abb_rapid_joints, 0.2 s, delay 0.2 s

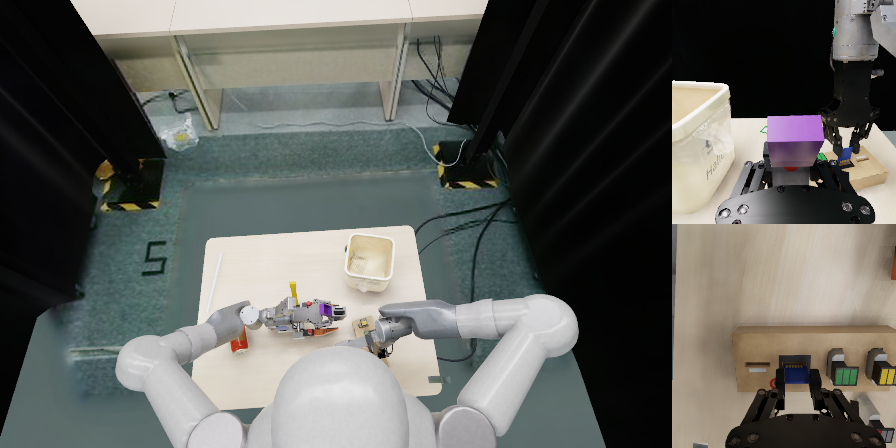R joints 93 44 -126 -126 42 48 25, 242 -116 71, -3 15 -99, 97 23 0, 23. L joints -68 43 123 -83 -73 -47 -38, 340 -1 148, 0 -100 0, -100 0 0, 30. Camera 48 -8 1299, 46 -1 -89, -6 -100 -2
T_ROB_R: MoveAbsJ [93.5,44.5,-126.1,-125.6,41.9,48.4,25.5], vmax, fine, tool0;
T_ROB_R: g_MoveTo 22.5;
T_ROB_L: MoveAbsJ [-67.6,42.6,122.8,-83.0,-73.5,-47.3,-38.2], vmax, fine, tool0;
T_ROB_L: g_MoveTo 29.9;

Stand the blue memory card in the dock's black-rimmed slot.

T_ROB_R: MoveAbsJ [92.3,44.0,-126.4,-124.9,41.5,48.1,24.8], vmax, fine, tool0;
T_ROB_R: g_MoveTo 0.0;
T_ROB_L: g_MoveTo 0.0;
